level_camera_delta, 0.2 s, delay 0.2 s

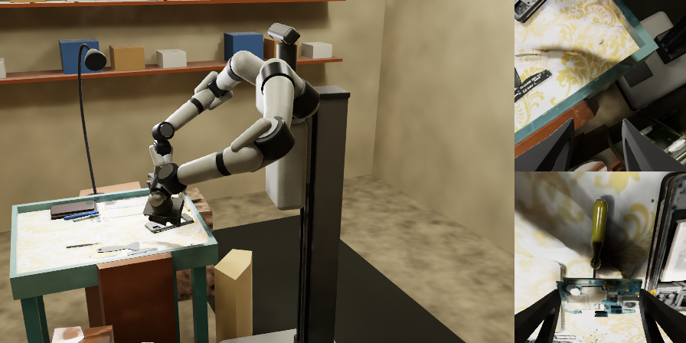R -350 758 1763, -15 98 -9, 51 0 -86, 63. L -247 672 1410, 14 83 55, 97 0 -26, 40. Base. Camera 812, 0 34 94, 100 0 0

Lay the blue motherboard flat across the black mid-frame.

R507499464499495500488 L500500500500500500501 B500500500
